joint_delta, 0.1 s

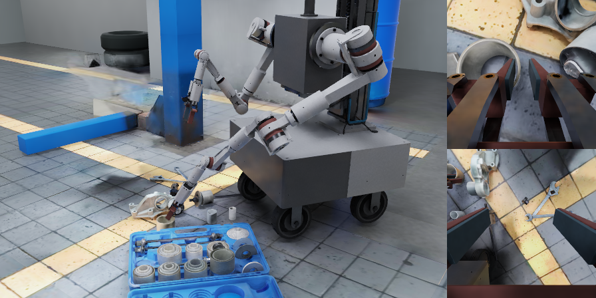R joints 113 -72 -80 -118 21 126 2, 396 -402 360, 28 1 -96, -1 -100 -1, 78. L joints 32 105 41 -38 -58 20 -53, 567 -81 50, 39 -34 -86, -64 -77 1, 18. Camera 935 1620 980, -32 -88 -34, -94 34 0

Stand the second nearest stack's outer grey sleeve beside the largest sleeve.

L485487485461539523464501
